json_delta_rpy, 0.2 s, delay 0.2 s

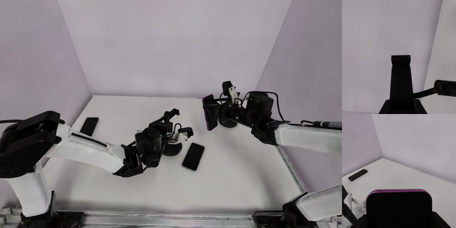R 367 -161 261, 69 70 -15, 69 -71 -14, 71. L 292 20 238, 97 -23 -1, -4 -14 -99, 26. Camera -171 3 672, 75 0 -66, 1 -100 2

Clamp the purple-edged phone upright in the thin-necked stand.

{"right": {"grip": 0.31}, "left": {"position": {"x": -0.2, "y": -0.2, "z": -8.8}, "rotation": {"roll": -0.1, "pitch": -0.4, "yaw": 0.5}, "grip": 0.00}}
